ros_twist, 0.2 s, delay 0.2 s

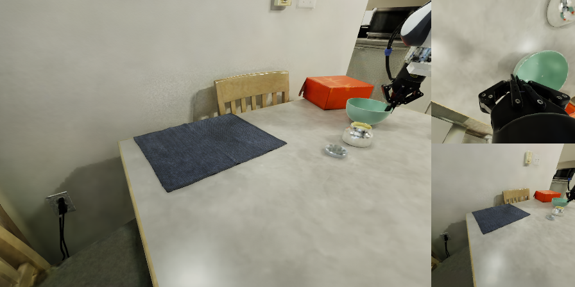R 599 -301 63, 11 10 -99, 70 70 15, 4. Camera 259 627 360, 76 -40 -51, -48 -88 -1

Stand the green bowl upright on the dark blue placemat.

twist: {linear: {x: 0.000, y: 0.004, z: 0.142}, angular: {x: 0.00, y: 0.00, z: 0.00}}
gripper: {position: 0.000}
